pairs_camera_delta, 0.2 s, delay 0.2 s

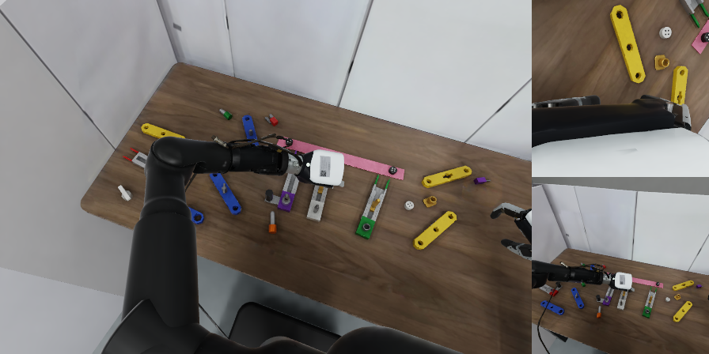R 528 117 699, -26 21 94, -27 -95 14, 47, tips -49 123 171, -44 187 168, -39 122 101, -55 121 97, -76 122 92. L 160 10 877, 9 21 97, 95 26 -14, 36, tips 30 129 177, 28 182 175, 27 120 107, 46 120 106, 67 124 106. Camera 807, 0 -44 -90

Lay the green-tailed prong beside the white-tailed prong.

R: position x=+0 y=-2 z=-1 rotation rx=+0.2 ry=-0.1 rz=+0.1 grip=-2 thumb thumb_x=+0 thumb_y=-1 thumb_z=+0 index index_x=+0 index_y=+0 index_z=+0 | L: position x=+0 y=+3 z=+0 rotation rx=-0.1 ry=+0.0 rz=+0.0 grip=+22 thumb thumb_x=+1 thumb_y=-6 thumb_z=+1 index index_x=+1 index_y=+7 index_z=+1
